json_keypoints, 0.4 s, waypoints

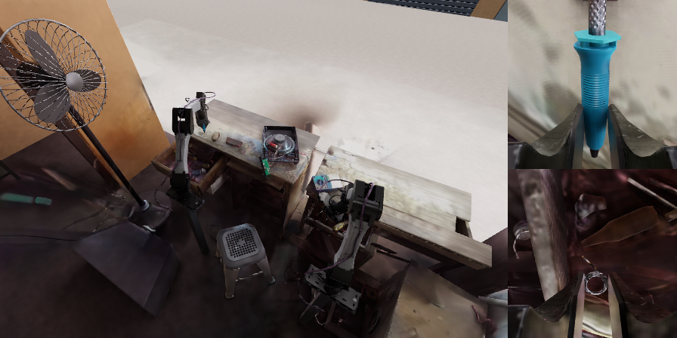R 347 -284 -75, 0 46 -89, 100 1 1, 18. L 478 681 48, 37 34 -86, 70 -72 1, 18. Camera -389 -285 982, 57 37 -74, 54 -84 0
{"right": {"points": [346.6, -338.9, 31.8, 327.8, -284.2, -75.0, 365.6, -283.8, -74.8]}, "left": {"points": [433.7, 640.1, 151.5, 491.1, 667.6, 48.0, 464.8, 694.8, 47.6]}}

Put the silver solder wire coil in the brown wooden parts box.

{"right": {"points": [349.7, -336.2, 12.2, 341.5, -280.9, -94.5, 361.5, -280.7, -94.0]}, "left": {"points": [428.9, 632.9, 140.3, 481.0, 667.9, 37.5, 467.2, 682.4, 37.4]}}
